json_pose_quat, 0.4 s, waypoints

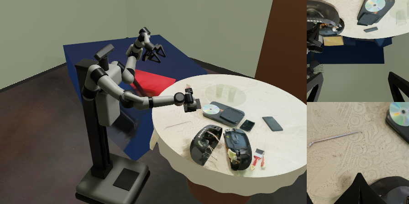R 599 63 224, -16 55 -82, 87 46 15, 0. L 324 252 443, 79 1 -61, 0 100 1, 89. Base. Camera 917 -1322 1241, -32 76 -56, 92 38 0
{"right": {"position": [0.599, 0.063, 0.224], "rotation": [0.215, -0.474, -0.827, -0.212], "gripper": 0.000}, "left": {"position": [0.324, 0.252, 0.443], "rotation": [0.440, 0.003, 0.898, 0.005], "gripper": 0.089}, "base": [0.000, 0.000, 0.000]}

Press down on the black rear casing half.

{"base": [0.020, -0.002, -0.005]}
